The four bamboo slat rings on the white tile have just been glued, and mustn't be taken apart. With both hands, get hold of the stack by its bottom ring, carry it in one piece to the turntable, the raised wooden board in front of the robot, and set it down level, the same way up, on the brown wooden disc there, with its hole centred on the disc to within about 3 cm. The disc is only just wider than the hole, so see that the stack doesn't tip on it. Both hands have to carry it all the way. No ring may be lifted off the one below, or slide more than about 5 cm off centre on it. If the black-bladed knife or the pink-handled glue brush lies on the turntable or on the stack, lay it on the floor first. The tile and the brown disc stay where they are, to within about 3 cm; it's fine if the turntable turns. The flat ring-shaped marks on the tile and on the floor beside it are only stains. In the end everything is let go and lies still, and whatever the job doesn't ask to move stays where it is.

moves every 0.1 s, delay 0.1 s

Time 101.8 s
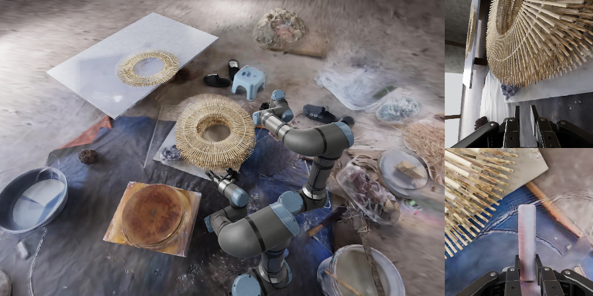C556 R577796487500600500577500564023 L474778393443549566546586477018

R505526496
R504526496
R503526497
R503525498
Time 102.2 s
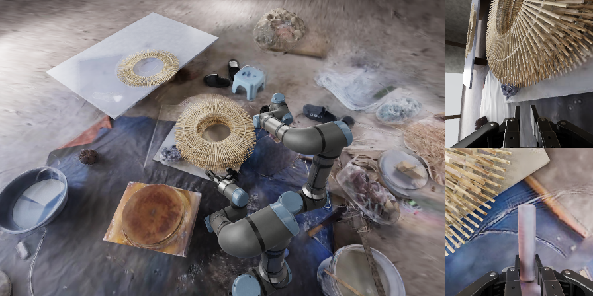C556 R578803486500600500578500563023 L474778393443549566546586477018

R502524498500501500490
R502522498
R501520498
R501519499
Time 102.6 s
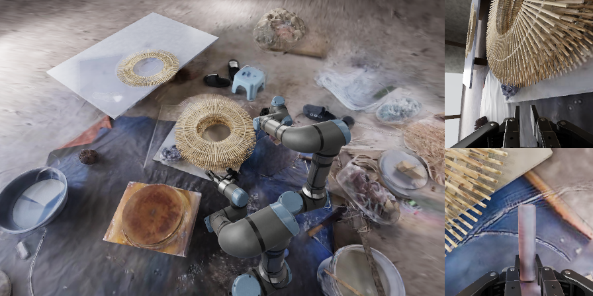C556 R578808486500600500578500562023 L474778393443549566546586477018

R501517499
R501516499
R501515499
R501513499
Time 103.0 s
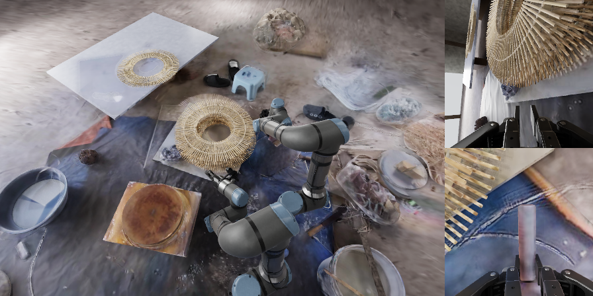C556 R579811486500600500578500562023 L474778393443549566546586477018

R501512499
R501511499
R501510499
R501510498
